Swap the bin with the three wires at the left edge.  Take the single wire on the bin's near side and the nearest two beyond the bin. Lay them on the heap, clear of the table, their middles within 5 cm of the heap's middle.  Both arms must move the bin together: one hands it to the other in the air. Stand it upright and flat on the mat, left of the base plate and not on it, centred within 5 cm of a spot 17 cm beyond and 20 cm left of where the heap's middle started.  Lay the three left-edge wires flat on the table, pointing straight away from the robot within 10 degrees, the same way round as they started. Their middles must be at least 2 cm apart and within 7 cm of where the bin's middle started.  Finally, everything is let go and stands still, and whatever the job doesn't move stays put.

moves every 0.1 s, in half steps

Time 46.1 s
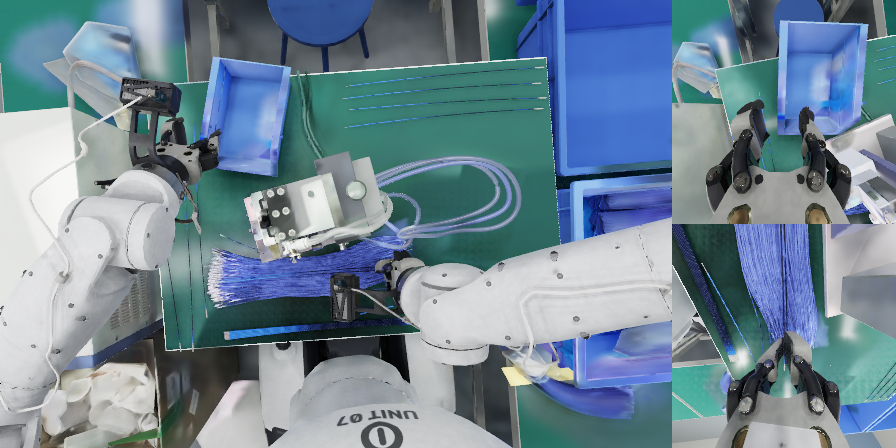C590 R523681233482598506496493600001e592566248 L446666295506576565600497494044e394617186

R490506499
R488508497
R490506497
R494504498
hold
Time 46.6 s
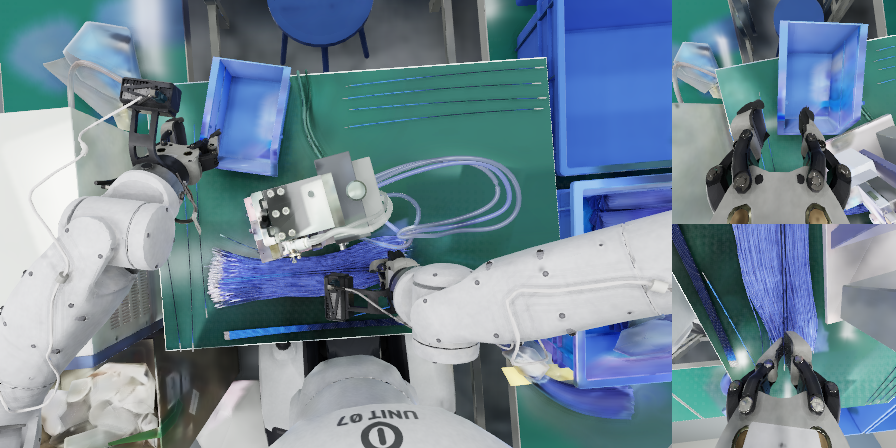C590 R521682233482598506496493600001e590567249 L446666295506576565600497494044e394617186

hold
hold
hold
R500500500500500500515 L495498488500500500496
R500500500500500500515 L490496477
R510494501500500500512 L481496455498498500489
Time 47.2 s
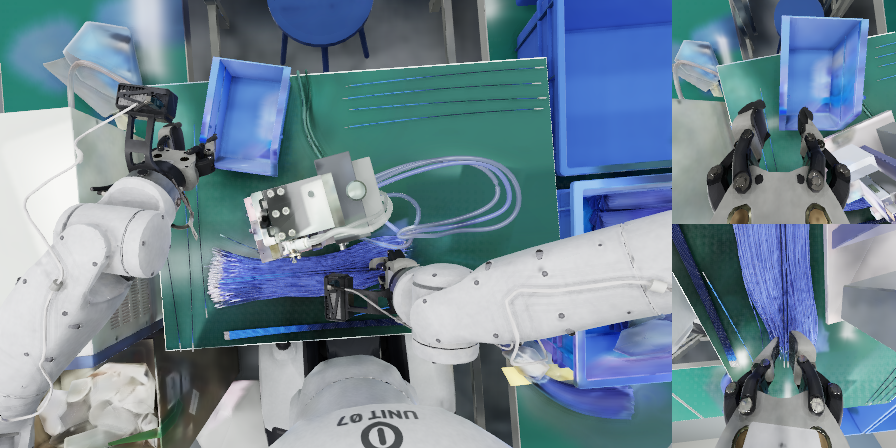C590 R521682233482598506496493600012e590567249 L445666292506576565600497494041e393616184

R522490502 L476496436494498500491
R520492501 L483498453496500502494
R532492502 L483500455492498501491
R546490503498496500500 L480504440486496501492
R554490504 L475506434486494501495
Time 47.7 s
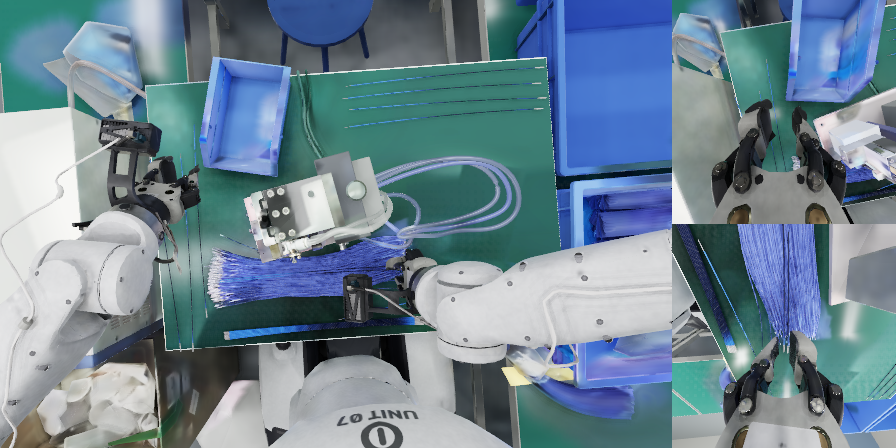C590 R530680233482598505494494600014e598563246 L439666277504581558600496497025e387606175

R562492506498498498500 L476510436482494501500
R572496505496496498500 L478514438480494503500
R576496507496496498500 L478514440478494502500e491476481
R552496506 L487510459484496501500e497488486
R550498504498498500500 L487510459486494501500
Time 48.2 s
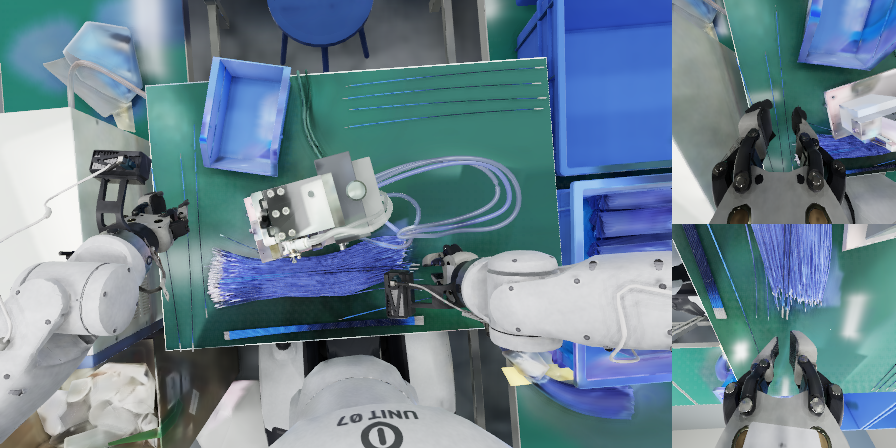C590 R545679234484599502490497599014e611558237 L434669263501590544600497503025e384599170

R562502502498494500500 L484514447482492501500
R576502505496496500500 L478516438476492500500
R552500504 L485512459484496501500
R550502500498500500500 L483512459484496503494
R561506490498496500500 L482514443478492502494
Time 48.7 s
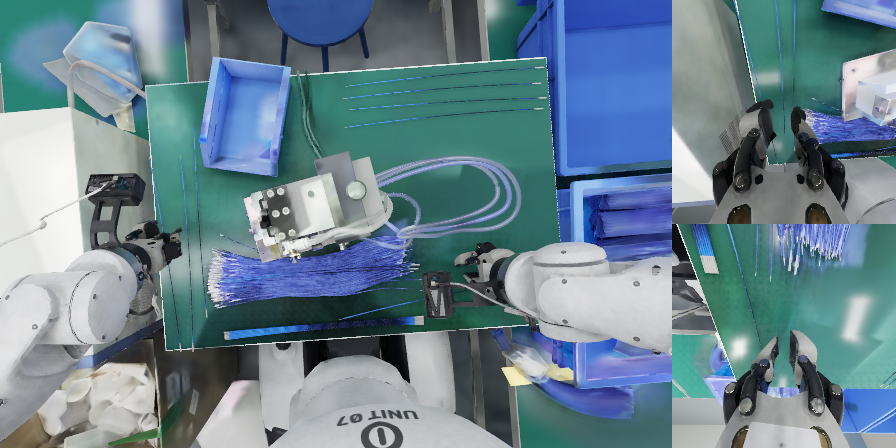C590 R560680234484599498486499599014e621555228 L430673250498596528600499510021e382591168

R571508485498496500500e552500442 L476516436476492502500
R562508476e548504443 L476520436476492500500
R548508473498500500500 L478522440478492502500
R538506475 L480522448480494503500e498482498
R523504486 L486514467488496501500
